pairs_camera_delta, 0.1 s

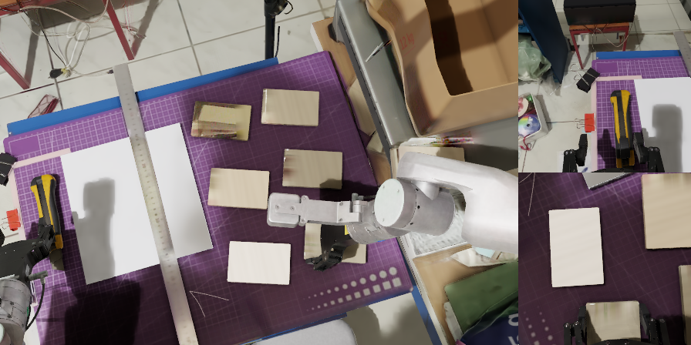R 92 107 947, -41 25 88, 7 -95 30, 65. L -362 92 885, -21 -51 83, 96 -26 9, 58. Camera 961, 0 -30 -95

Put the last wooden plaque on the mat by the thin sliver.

R: position x=+0 y=+0 z=+0 rotation rx=+0.0 ry=+0.0 rz=+0.1 grip=+5 | L: position x=+0 y=+0 z=+0 grip=+1
